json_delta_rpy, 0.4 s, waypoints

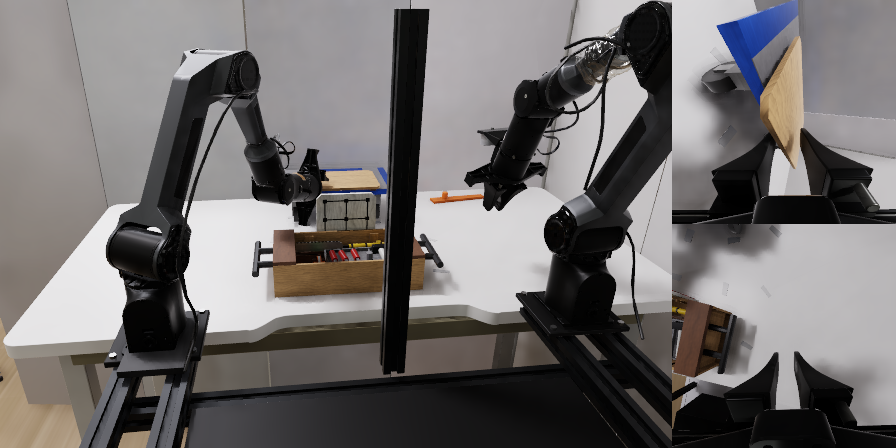R 229 -270 129, 33 9 -94, 26 -97 0, 18. L 445 38 98, 83 -47 -30, 26 -16 95, 31. Camera -617 126 475, 91 -10 -40, -11 -99 0

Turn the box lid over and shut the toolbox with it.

{"right": {"position": {"x": 0.1, "y": 0.2, "z": -0.1}, "rotation": {"roll": 0.0, "pitch": -0.1, "yaw": -0.1}, "grip": 0.20}, "left": {"position": {"x": -4.2, "y": 0.3, "z": 23.2}, "rotation": {"roll": -0.2, "pitch": 0.5, "yaw": 0.1}}}
